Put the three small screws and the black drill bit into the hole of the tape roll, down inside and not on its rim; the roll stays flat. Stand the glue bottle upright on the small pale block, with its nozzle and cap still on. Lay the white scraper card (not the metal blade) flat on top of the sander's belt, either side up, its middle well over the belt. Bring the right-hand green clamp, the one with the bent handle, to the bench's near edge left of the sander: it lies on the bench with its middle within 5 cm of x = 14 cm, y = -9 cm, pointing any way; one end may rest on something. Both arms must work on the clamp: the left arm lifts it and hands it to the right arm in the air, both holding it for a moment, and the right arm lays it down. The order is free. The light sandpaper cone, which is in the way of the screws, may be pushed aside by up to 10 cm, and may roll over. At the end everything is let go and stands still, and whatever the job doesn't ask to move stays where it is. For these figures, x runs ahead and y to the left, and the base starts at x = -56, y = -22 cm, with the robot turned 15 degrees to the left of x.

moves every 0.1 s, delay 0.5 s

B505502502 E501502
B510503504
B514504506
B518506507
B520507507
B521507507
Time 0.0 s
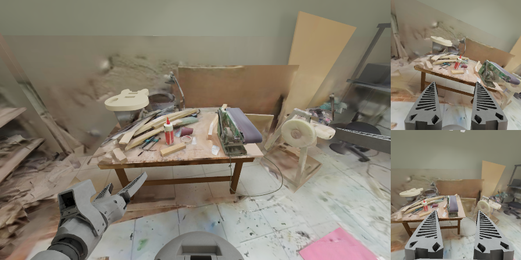C532 R591542312500532595600500500119e593571185 L441607334500538592594469512119e457561172 E500533

B522507507
B522507507
B522507507
B522507507
B522508507
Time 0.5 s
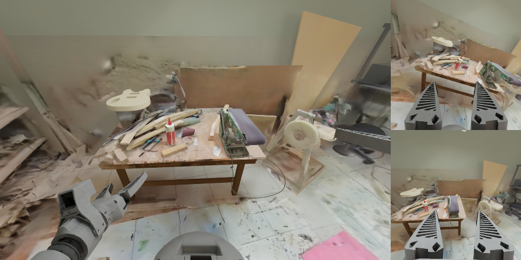C533 R591543312499532595600500501119e595573184 L441608331499538592594469513119e459562169 E500533

B522508508
B522508508
B522508508
B522507507
B522507507
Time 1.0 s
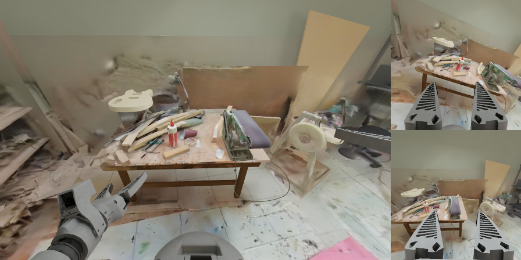C533 R587538313501532595600500499119e589567186 L438603336501538592594469512119e453557173 E500533

B522507507
B522507507
B522507507
B522507507
B522507507
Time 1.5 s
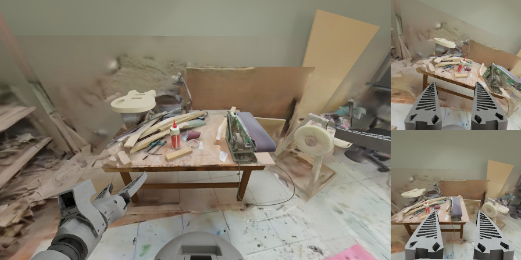C533 R588542315500532595600500500119e591572187 L439607336500538592594469513119e455561174 E500533

B522508507
B522508508
B522508507
B522507507
B522507507
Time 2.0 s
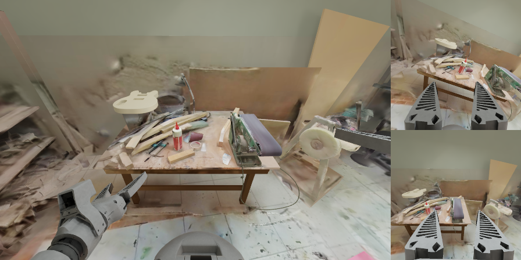C533 R594543317500532595600500500119e597572189 L445608338500538592594469512119e461562176 E500533

B522507507
B522507508
B522507508
B522507508
B522507507
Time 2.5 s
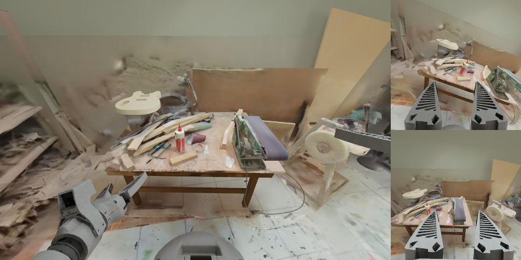C533 R595543312500532595600500500119e598572184 L446608333500538592594469513119e462562171 E500533

B522507507
B522508507
B522508507
B522508507
B522507507
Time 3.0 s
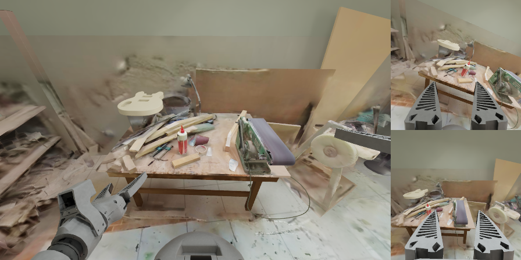C533 R590541312499532595600500501119e593571184 L440606332499538592594469513119e458560170 E500533

B522507507
B522507507
B522507507
B523507507
B523507508
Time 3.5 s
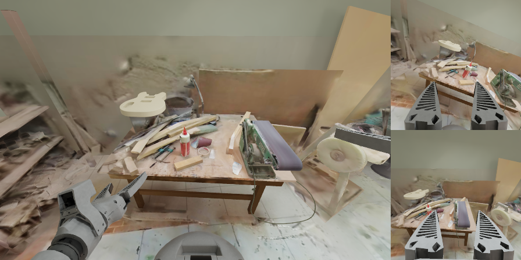C532 R589540314500532595600500500119e592570186 L440605334500538592594469513119e456559172 E500533

B523507508
B522507507
B522507507
B522507507
B522507507
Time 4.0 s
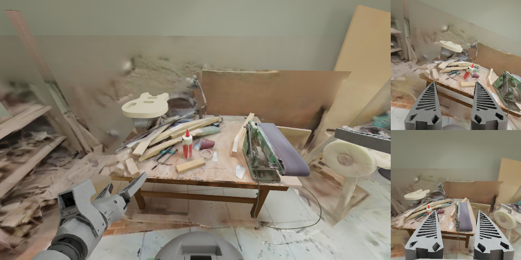C533 R587543315500532595600500500119e590573187 L437608335500538592594469513119e454562173 E500533

B522507507
B522507507
B522507508
B522507508
B522507507
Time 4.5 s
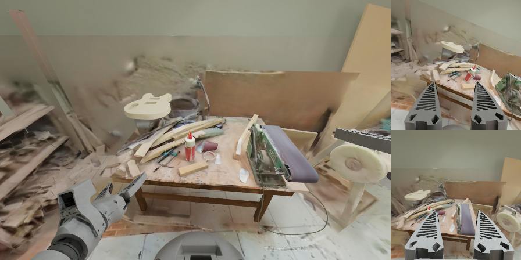C533 R589542309500532595600500500119e592571181 L440607330500538592594469512119e456560168 E500533

B522507507
B522507507
B522507507
B522507507
B523507507
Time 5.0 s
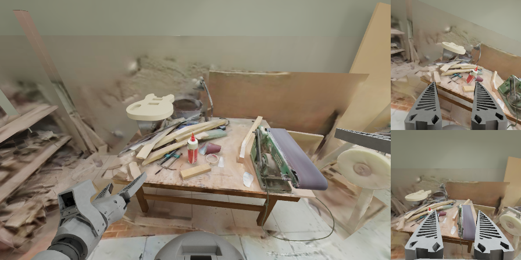C533 R590540316499532595600500501119e594569188 L440605336499538592594469513119e458559174 E500533

B523507507
B523508507
B522508508
B522507508
B522507508
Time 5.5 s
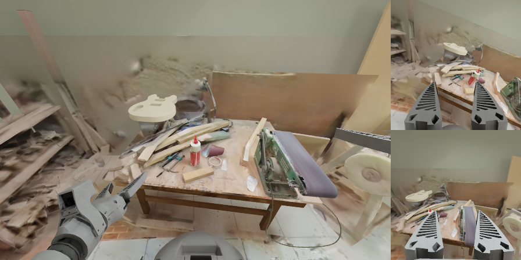C533 R592540318499532595600500500119e595569190 L442604338499538592594469513119e459558176 E500533

B522507507
B522507507
B522507507
B522507507
B522507507
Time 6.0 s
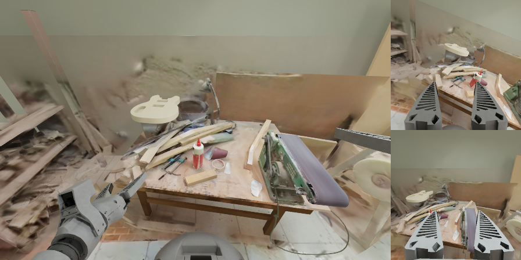C533 R591540317499532595600500501119e595570189 L441605336499538592594469514119e459559174 E500533

B522507507
B523507507
B523507507
B523507508
B522507508
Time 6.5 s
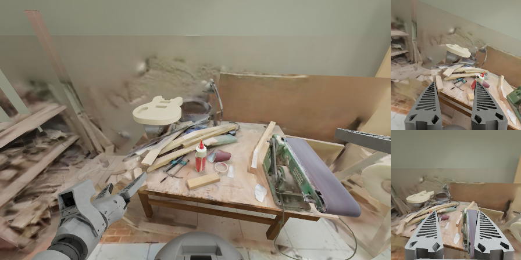C533 R585540312499532595600500501119e589570185 L435605332499538592594469514119e453559170 E500533

B522507507
B522507507
B522507507
B522507507
B522507507
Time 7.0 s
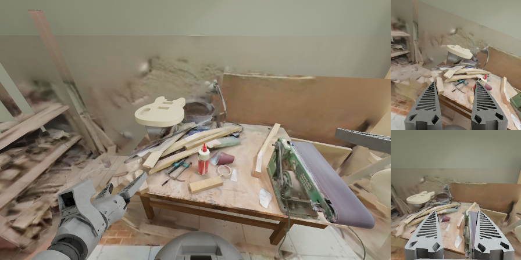C533 R594544315500532595600500500119e597574187 L445609336500538592594469512119e461563174 E500533

B522507507
B522507507
B523507507
B523507508
B523507508
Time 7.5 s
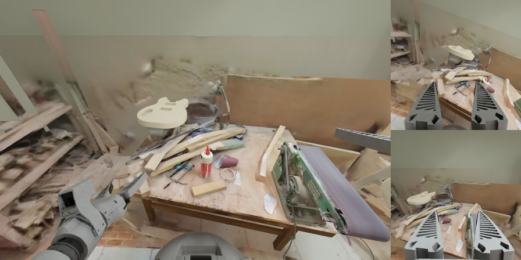C532 R586541316500532595600500500119e589570188 L437606337500538592594469512119e453560175 E500533

B523506508
B522506507
B522506507
B522507507
B522507507
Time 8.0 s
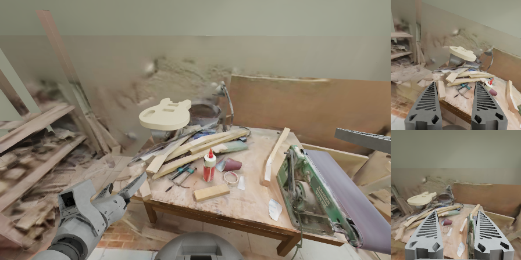C533 R589540314500532595600500500119e592569187 L440605335500538592594469513119e457559173 E500533

B522507507
B522507507
B522507507
B522507507
B523507507
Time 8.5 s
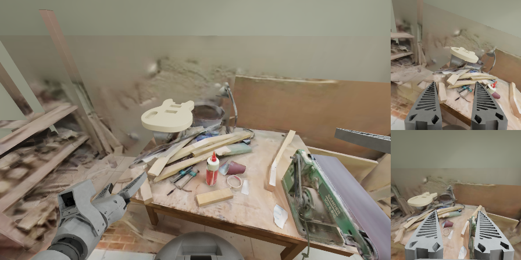C533 R589543314500532595600500500119e591572187 L439608335500538592594469513119e456562173 E500533

B523507508
B523507508
B523506508
B522506507
B517505505
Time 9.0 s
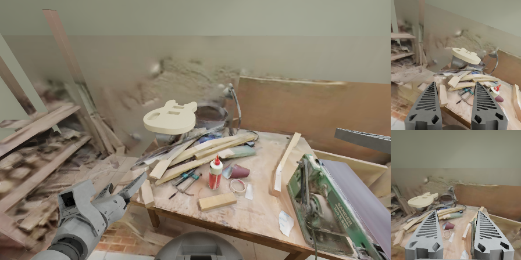C533 R591540313499532595600500501119e595570185 L442605333499538592594469513119e459559171 E500533

B512504503
B508503501
B505502501
hold
hold
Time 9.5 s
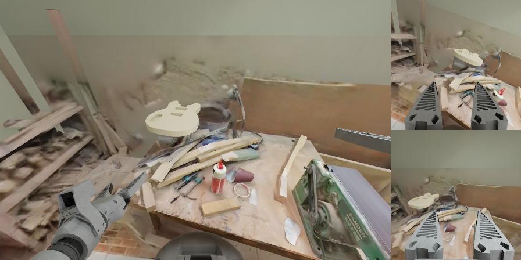C533 R590543315500532595600500500119e593572186 L440608336500538592594469513119e457562173 E500533

hold
hold
R499504506
R498507512498500500500
R497514525497500500500e510478489
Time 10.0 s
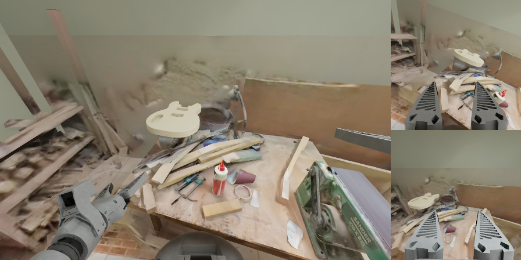C532 R589540314500532595600501500119e593568186 L440605335500538592594469513119e456559173 E500533

R496523534495500499500
R496534533493500499492
R498542530492500500492
R503549519491501500490e522501517
R507553510491502500494e510514518
R512555505491502500490
R513556504491503500494
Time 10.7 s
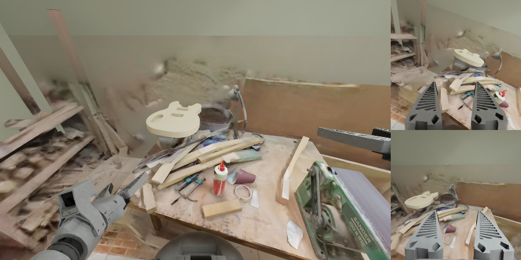C532 R589549326501538593600501499115e597564185 L440605335500538592594469513119e456559173 E500533

R515557503491503500491
R514556503491503500494
R515556503491504501491
R515556503491503500494
R515557503491503500494
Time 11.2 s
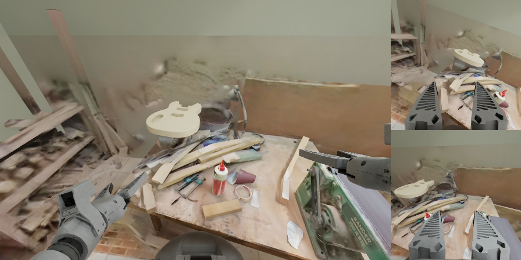C532 R593576332504552585600501495098e602566191 L440605335500538592594469513119e456559173 E500533

R514557504491504500500e507503510
R510556508493506501500e505507513
R506554512494508501500
R501552514496511501500
R498550517498513500500
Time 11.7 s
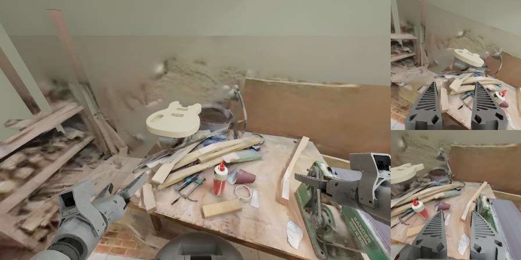C532 R601609334508566574599501489083e600574197 L440605335500538592594469513119e456559173 E500533

R495549510499515501500
R495548502499516501500
R496546488498518502500e446523499
R499544479498519502500e438518494
R503540470497519503500
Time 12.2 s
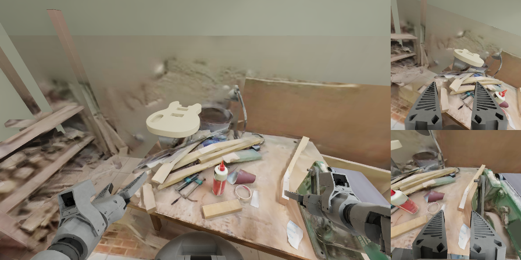C532 R601636337517574565597500474083e595581202 L440605335500538592594469513119e456559173 E500533

R509535465497519503500
R516531472497515502500e459501494
R517530479498511502500e462503501
R514528493499506502500
R513525504499503501500
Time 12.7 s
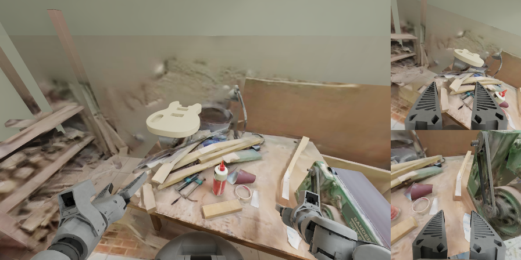C532 R601660329535577553583500445083e574590202 L440605335500538592594469513119e456559173 E500533

R513516508e490508514
R509509508e486506511
R501506503
hold
hold
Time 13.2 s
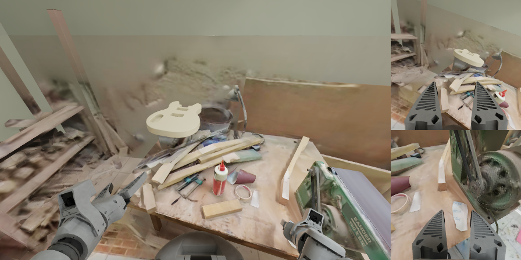C532 R607673323540579546576500435083e562591202 L440605335500538592594469513119e456559173 E500533

hold
hold
hold
R501501500
R501503500501501500500
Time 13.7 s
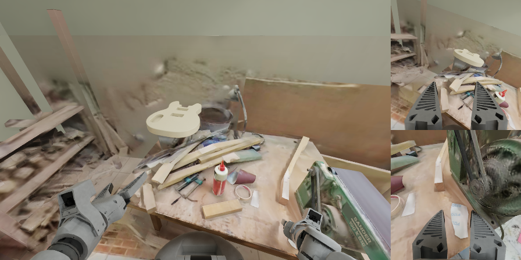C532 R610676325540579546575500434083e558593206 L440605335500538592594469513119e456559173 E500533

R501503501
R500504501e486501505
R499504501e484502506
R498506500500502501500
R499505500
R500504501
R500503501
R499503502
R498502502e491500503
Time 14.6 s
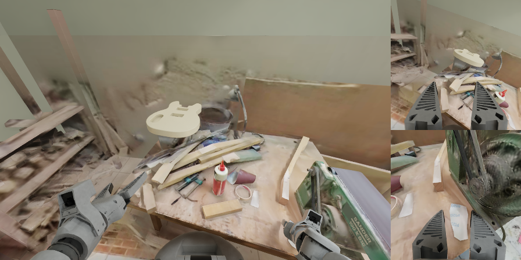C532 R610678325541579546574500433083e555593207 L440605335500538592594469513119e456559173 E500533

R498501502e490500504
R498502500
R499501501
R500502500
hold
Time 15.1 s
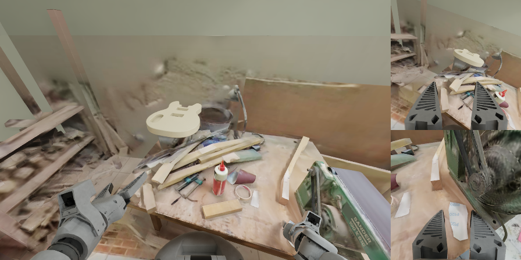C532 R611679325542578546574500433083e554594208 L440605335500538592594469513119e456559173 E500533

R500501501
R500501501
hold
R500501502
R500501501
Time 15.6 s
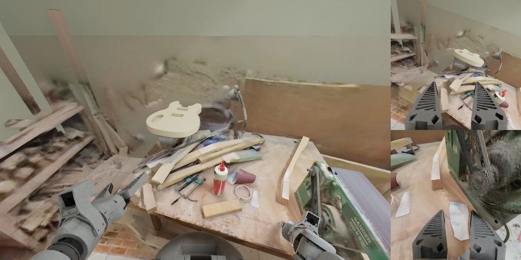C532 R610681325541579546574500433083e552594209 L440605335500538592594469513119e456559173 E500533

R500500500
R500500500
hold
hold
R500499500500500500464
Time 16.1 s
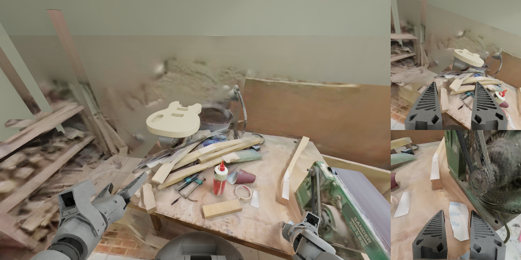C532 R610680325541579546574500433083e552594209 L440605335500538592594469513119e456559173 E500533

R500499500500500500464
R500500500500500500483
R500500500500500500493
R500500500500500500493
R500500500500500500493
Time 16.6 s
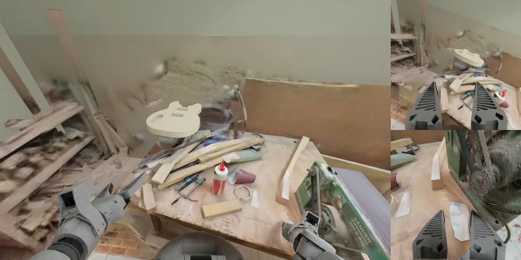C532 R610680325541579546574500433064e552594209 L440605335500538592594469513119e456559173 E500533

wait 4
R499497498
R497493497500498500490
R493485492500496500490
R491479489499494500490
R489474495499493500490
R488472502500492499490
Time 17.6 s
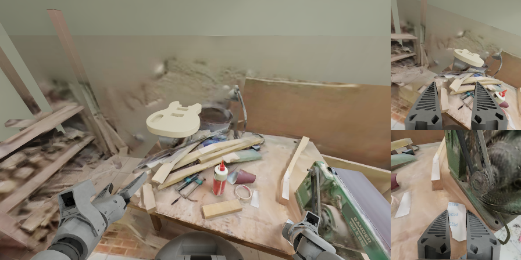C532 R610680326542578546574501433055e552593208 L440605335500538592594469513119e456559173 E500533

R487472518501491499490
R487474531502490499490
R489471544503489499490
R490470550504489498490e512518536
R496465548504489498490e517516536
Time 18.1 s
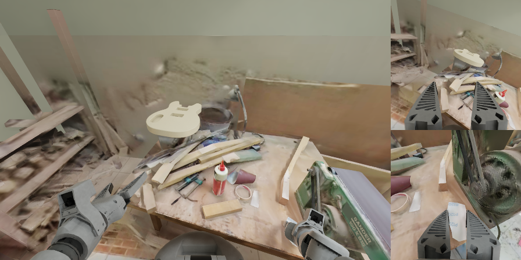C532 R605668325536578551581501441055e555593206 L440605335500538592594469513119e456559173 E500533

R502461543504488498490
R511454536505488498490
R514451531505487498490
R514449522504488498490e546499526
R512448515503489498490e549494521
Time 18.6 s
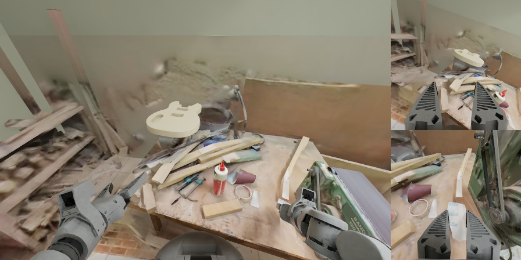C532 R600656343528576559590502456054e563597215 L440605335500538592594469513119e456559173 E500533

R511448500503490497490
R506449490503491497490
R501452478502492497490e546476483
R500453473501493497490e545470477
R504459472500494498490
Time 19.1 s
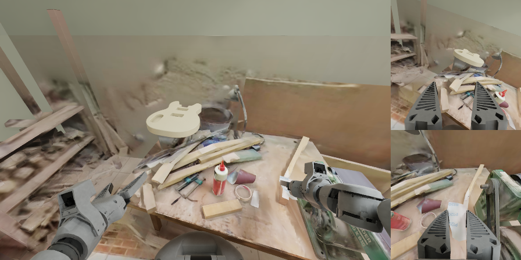C532 R606632355516571568597503474054e580598227 L440605335500538592594469513119e456559173 E500533

R509465472499495499490
R522478473497497499490e529467477
R532489474495498499490e527463472
R544500474494499500490
R550505475493500501490
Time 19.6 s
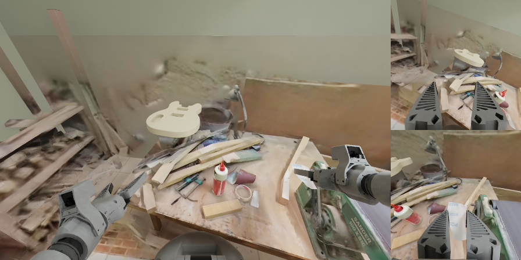C532 R608606346509567574599501487054e601588222 L440605335500538592594469513119e456559173 E500533

R551510474492500501490e517464477
R551511475492500501490e515464480
R546512479493501501490
R542512483494501501490
R530508489496500500490e509466485
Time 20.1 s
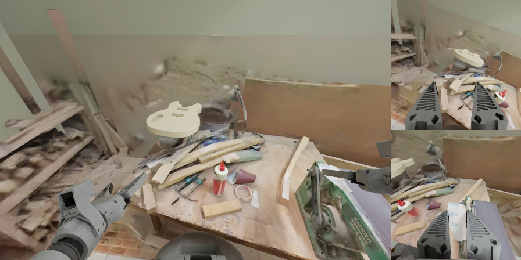C532 R626598334507571570600500490054e613572212 L440605335500538592594469513119e456559173 E500533

R520506492497500500490e508467484
R508506494
R502504497
hold
hold
